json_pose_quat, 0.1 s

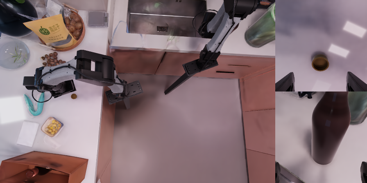R 195 -485 148, 8 -90 -43, -99 -13 10, 98. L 101 531 221, 2 2 -100, 1 -100 -2, 63. Camera -173 271 1036, 17 -11 -98, -35 -93 4
{"right": {"position": [0.195, -0.485, 0.148], "rotation": [0.382, 0.653, -0.536, 0.374], "gripper": 0.098}, "left": {"position": [0.101, 0.531, 0.221], "rotation": [0.009, -1.000, -0.003, -0.012], "gripper": 0.063}}

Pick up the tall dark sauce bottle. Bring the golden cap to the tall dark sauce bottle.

{"right": {"position": [0.194, -0.498, 0.150], "rotation": [0.399, 0.604, -0.565, 0.396]}, "left": {"position": [0.092, 0.535, 0.213], "rotation": [-0.005, -1.000, 0.002, -0.002], "gripper": 0.062}}
